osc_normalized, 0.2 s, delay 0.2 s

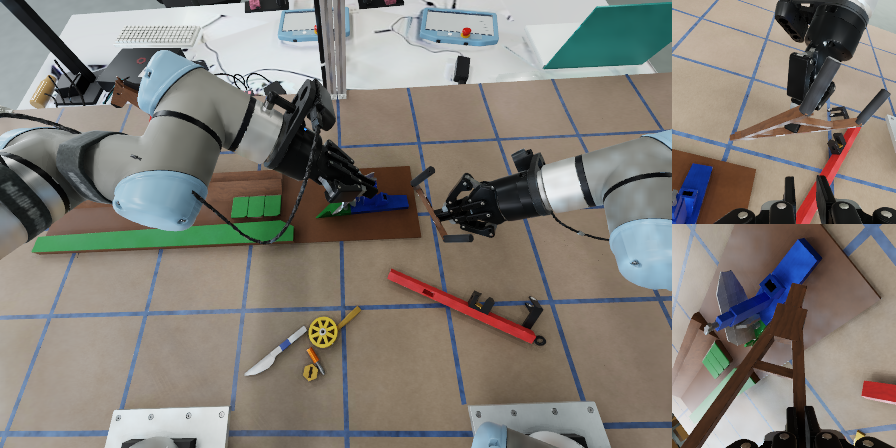R 459 -200 186, 13 70 -71, -60 -51 -62, 9. L 471 -54 283, -10 -78 -62, -95 -11 29, 19. Camera 219 -14 696, 41 3 -91, -2 -100 -5

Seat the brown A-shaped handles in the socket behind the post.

[-0.066, 0.099, 0.087, 0.085, 0.213, -0.108, 1.00, 0.000, 0.000, 0.000, 0.000, 0.000, 0.000, 0.58]
